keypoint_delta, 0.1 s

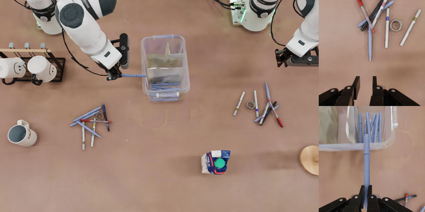R -178 854 453, 18 98 2, 5 1 -100, 8. L 498 878 511, 0 100 1, -100 0 2, 25. Camera 1059, -2 94 35, 100 2 0

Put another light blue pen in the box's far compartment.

R501502498497501490496501507 L500500501495500499504500499
